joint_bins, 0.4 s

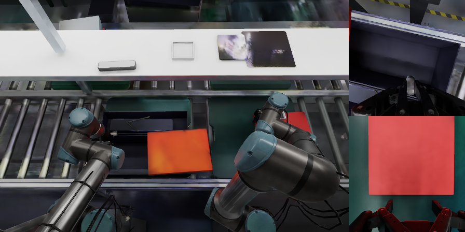R joints 61 -77 124 -137 -90 -122, 469 -413 37, 0 0 -100, -100 -5 0, 86. L joints 75 -107 135 -121 -91 -29, 362 334 145, 7 -3 -100, -23 97 -5, 20. Camera -6 0 1153, 45 2 -89, 1 -100 -2

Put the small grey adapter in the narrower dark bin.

128 128 128 128 128 128 251 136 190 70 135 131 172 0
